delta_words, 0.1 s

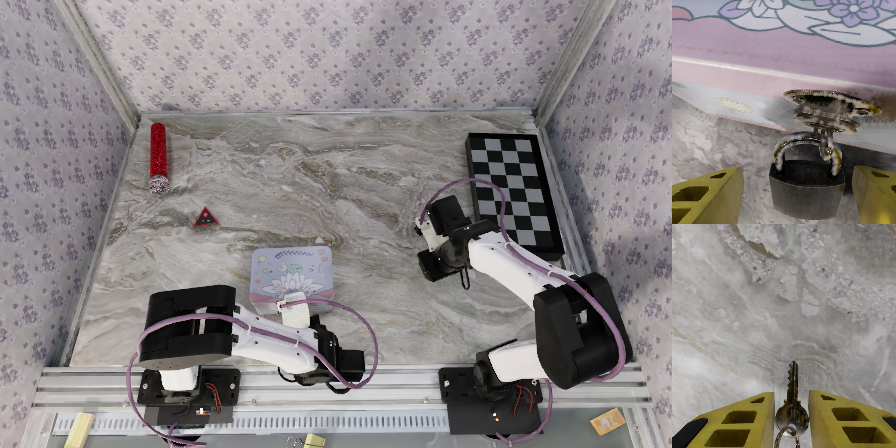R 212 913 424, -9 97 24, 93 -1 38, 15. L -103 934 299, -26 69 67, 95 9 29, 53. Camera 952, -1 86 51, 100 1 0

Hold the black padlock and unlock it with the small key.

R left 21 up 8 away 37 tipaway 4 ccw 2 tipleft 2 close 5 L right 5 up 5 tipaway 2 cw 3 tipright 1 open 1
